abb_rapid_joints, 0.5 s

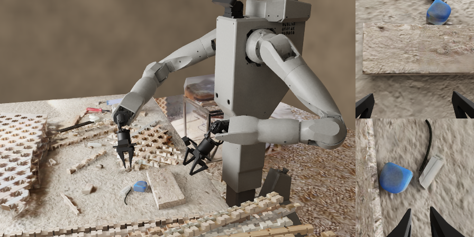R joints -63 -19 86 65 -43 -41 36, 657 112 94, 4 51 -86, 95 -27 -12, 20. L joints -18 52 -17 -126 69 38 -40, 432 261 110, 64 -8 -76, -13 -99 0, 89. Torso joints -201. Base. Head 0 58. Camera 1049 1644 885, -36 -87 -34, -93 38 0
T_ROB_R: MoveAbsJ [-63.0,-18.7,85.5,65.4,-42.6,-41.1,36.2], vmax, fine, tool0;
T_ROB_R: g_MoveTo 20.3;
T_ROB_L: MoveAbsJ [-17.8,52.3,-16.8,-126.4,68.5,38.0,-39.8], vmax, fine, tool0;
T_ROB_L: g_MoveTo 89.4;
Set_torso [-201.4];
Set_base [0.0,0.0,0.0];
Set_head [0.0,58.3];

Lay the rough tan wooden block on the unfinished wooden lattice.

T_ROB_R: MoveAbsJ [-66.1,-13.1,90.4,62.3,-43.4,-39.8,40.6], vmax, fine, tool0;
T_ROB_R: g_MoveTo 6.9;
Set_head [0.0,58.4];
